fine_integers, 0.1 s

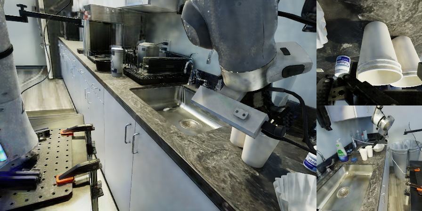R 573 -254 128, 62 11 -78, -16 99 1, 88. Camera 175 -487 319, 42 81 -40, 90 -42 11
57297,-25383,12777,-1982,24600,810,8760

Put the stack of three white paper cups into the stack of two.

57710,-25688,13061,-2121,24430,765,8760
